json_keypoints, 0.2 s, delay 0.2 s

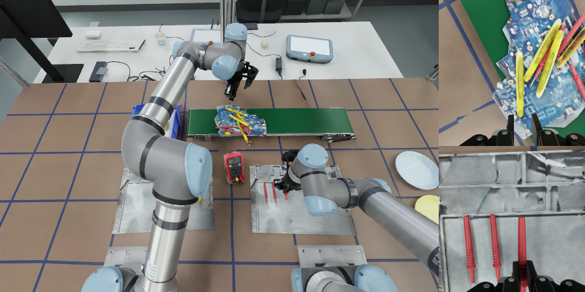R 331 -223 67, 0 0 -100, -5 -100 0, 12. L 737 -15 180, 0 0 -100, -90 44 0, 22. Camera 48 39 930, 50 1 -87, -1 -100 -1
{"right": {"points": [331.2, -222.8, 187.0, 331.8, -206.8, 67.1, 330.2, -238.4, 67.0]}, "left": {"points": [736.8, -15.2, 299.6, 718.0, -5.9, 179.6, 755.9, -24.3, 179.6]}}

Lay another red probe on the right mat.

{"right": {"points": [330.0, -223.8, 188.0, 330.9, -213.6, 68.0, 330.9, -233.6, 68.0]}, "left": {"points": [736.7, -15.8, 298.6, 717.8, -6.6, 178.6, 755.5, -24.8, 178.6]}}
